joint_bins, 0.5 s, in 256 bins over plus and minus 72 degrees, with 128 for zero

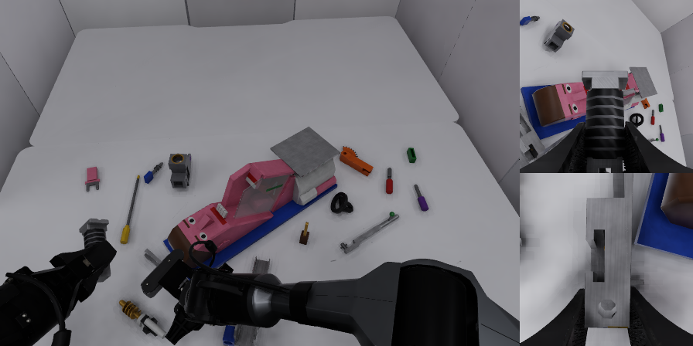R joints 62 130 -90 -21 37 30, 248 133 36, 30 22 -93, 74 -66 8, 26. L joints 1 34 -28 -47 36 2, 225 219 279, 79 -40 -46, 5 -71 70, 24. Camera 7 37 688, 63 -5 -77, -8 -100 0

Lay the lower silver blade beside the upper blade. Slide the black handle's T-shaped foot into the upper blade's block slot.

126 109 141 137 116 130 0 121 133 118 123 131 112 0
